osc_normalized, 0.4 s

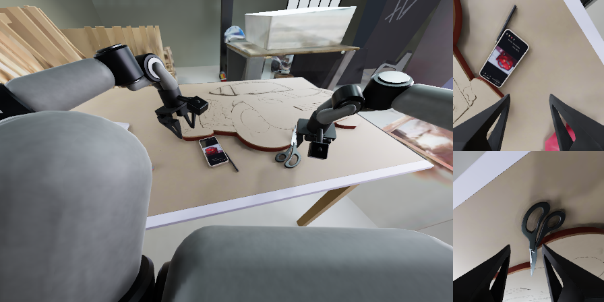R 436 -213 92, 15 -8 -99, 28 96 -4, 47. L 442 199 148, -9 -18 -98, -88 47 0, 59. Base. Camera 67 61 442, 69 1 -72, 2 -100 1

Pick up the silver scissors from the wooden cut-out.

[0.000, 0.000, 0.000, 0.000, 0.000, 0.000, -0.07, 0.000, 0.000, 0.000, 0.000, 0.000, 0.000, -0.32, 0.122, 0.004, -0.010]
